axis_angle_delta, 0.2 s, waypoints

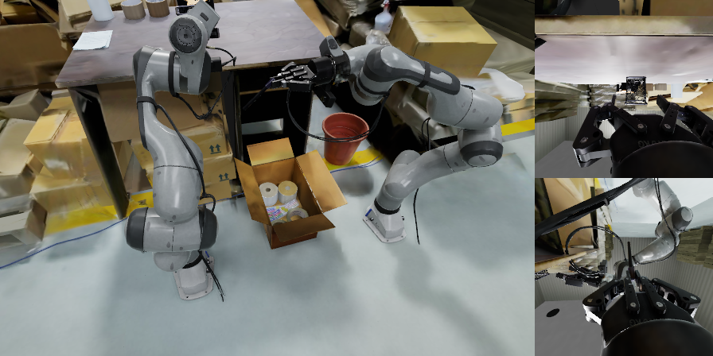R 111 71 780, -3 100 -7, -100 -3 0, 15. L 386 258 827, 93 -9 -36, 9 100 0, 88. Camera -572 286 1195, 62 -18 -76, -27 -96 0

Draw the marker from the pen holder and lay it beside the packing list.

right position: -0.1 0.0 0.0; rotation: -0.04 -0.41 -0.91 0.1; gripper: 0.0
left position: -6.3 -0.3 0.0; rotation: -0.04 -0.14 -0.99 7.2; gripper: 7.9
